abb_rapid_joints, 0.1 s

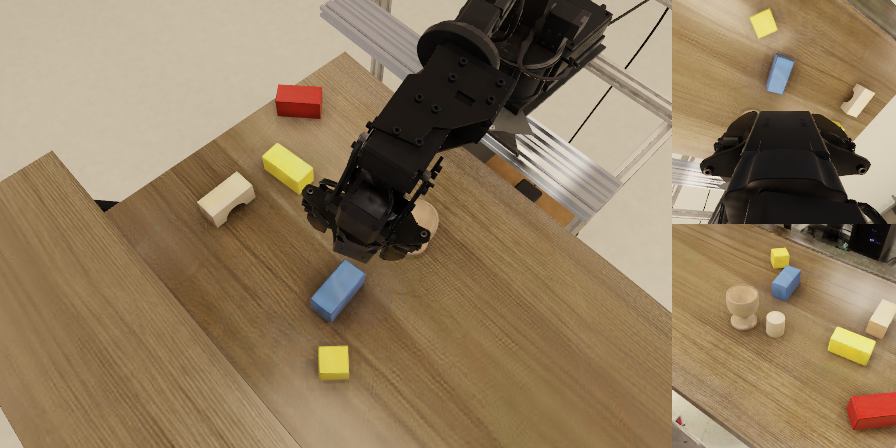R joints 15 20 -13 -9 89 -12, 362 70 159, -8 -21 -97, 46 -88 16, 50. Camera 510 198 546, -32 -33 -89, -73 68 0
MoveAbsJ [14.9,20.1,-13.2,-9.2,88.9,-12.3], vmax, fine, tool0;
g_MoveTo 50.4;

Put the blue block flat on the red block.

MoveAbsJ [11.9,21.8,-6.9,-4.0,78.6,-6.6], vmax, fine, tool0;
